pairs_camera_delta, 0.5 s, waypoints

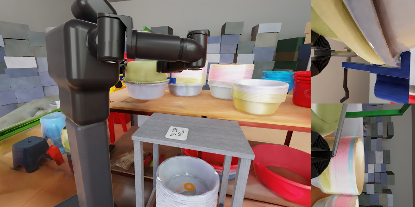R 96 -295 1106, 26 -28 92, 96 9 -25, 12. L -238 -319 1195, 26 -60 75, -96 -9 26, 12. Camera 360, 0 -96 -28

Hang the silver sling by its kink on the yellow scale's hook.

R: position x=-8 y=+0 z=+8 rotation rx=+0.0 ry=-0.5 rz=-0.2 grip=-12 | L: position x=-11 y=+4 z=+0 rotation rx=-0.1 ry=-1.1 rz=+0.2 grip=-12
